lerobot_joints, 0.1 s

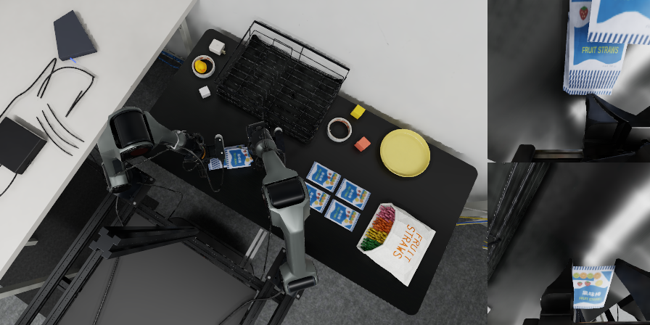R joints 45 130 -85 -1 52 100, 294 -21 51, -2 -3 -100, -82 -58 4, 72. L joints -39 112 -32 -1 9 11, 191 139 18, 5 -6 -100, -79 -61 0, 0. Camera 54 -104 1081, 18 11 -98, 48 -88 0
{"right_j1.pos": 44.8, "right_j2.pos": 130.4, "right_j3.pos": -84.8, "right_j4.pos": -1.3, "right_j5.pos": 52.2, "right_j6.pos": 99.5, "right_grip.pos": 72, "left_j1.pos": -39.2, "left_j2.pos": 111.6, "left_j3.pos": -32.0, "left_j4.pos": -1.1, "left_j5.pos": 8.9, "left_j6.pos": 10.6, "left_grip.pos": 0}

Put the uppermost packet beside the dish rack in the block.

{"right_j1.pos": 40.1, "right_j2.pos": 127.1, "right_j3.pos": -77.4, "right_j4.pos": -0.9, "right_j5.pos": 47.0, "right_j6.pos": 101.5, "right_grip.pos": 66, "left_j1.pos": -39.2, "left_j2.pos": 112.3, "left_j3.pos": -32.5, "left_j4.pos": -0.9, "left_j5.pos": 8.6, "left_j6.pos": 10.6, "left_grip.pos": 0}
